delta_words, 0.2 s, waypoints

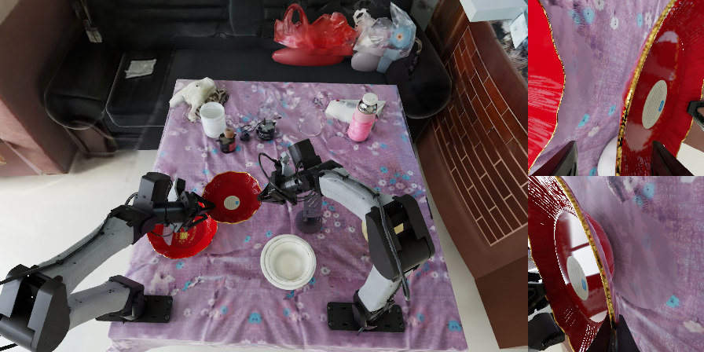R -4 809 447, -77 64 2, 64 77 -3, 2. L -160 820 407, 69 63 35, 55 -78 30, 46. Camera 948, 0 84 54, 100 0 0

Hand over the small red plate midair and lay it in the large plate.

R right 0 close 2 L left 3 down 2 away 3 ccw 1 tipleft 1 close 1
